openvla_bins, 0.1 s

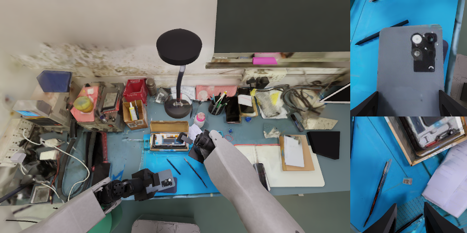R 100 166 655, -7 39 92, 48 -79 37, 32. L -97 298 630, 55 23 80, 26 87 -43, 69. Base. Head 0 63. Camera 760, 0 -43 -90

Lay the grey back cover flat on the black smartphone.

128 128 128 128 128 128 89 129 137 131 128 138 155 165 128 128 128 128 128
